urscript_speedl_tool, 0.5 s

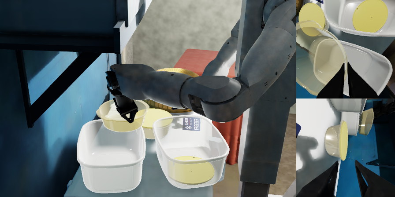R 128 813 1645, -81 16 -57, -13 -99 -9, 45. L -69 684 1247, 19 95 26, 36 18 -91, 7. Camera 916, 0 43 90, 100 0 0

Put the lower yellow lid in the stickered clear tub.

speedl(in_tool([0.000, 0.000, 0.000, 0.00, 0.00, 0.00]), a=5) # right
rq_move(124) # right
speedl(in_tool([-0.087, 0.077, -0.033, -0.01, -0.03, -0.08]), a=5) # left
rq_move(255) # left
